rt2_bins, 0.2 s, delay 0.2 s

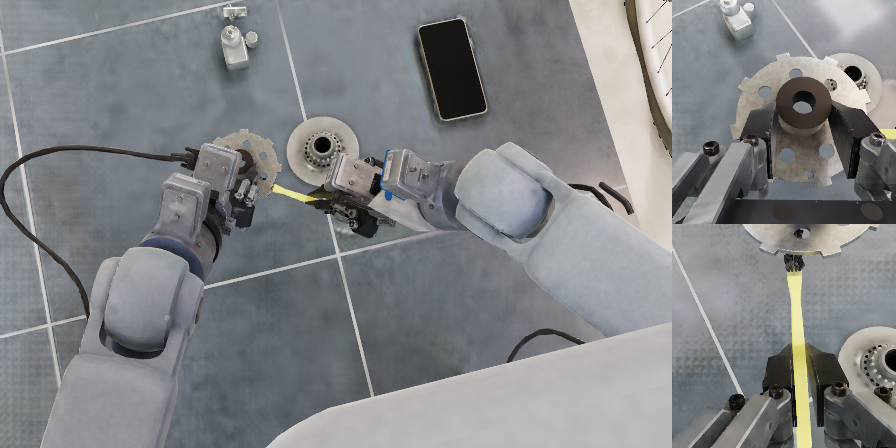R 372 8 102, 31 62 -72, 89 -46 -1, 9. L 422 85 151, 58 -34 -74, -51 -86 0, 31. Camera 111 40 1196, 20 -5 -98, -23 -97 0

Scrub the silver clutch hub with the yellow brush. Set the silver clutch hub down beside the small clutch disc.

0 142 121 128 124 119 118 255 128 128 128 128 128 128 255
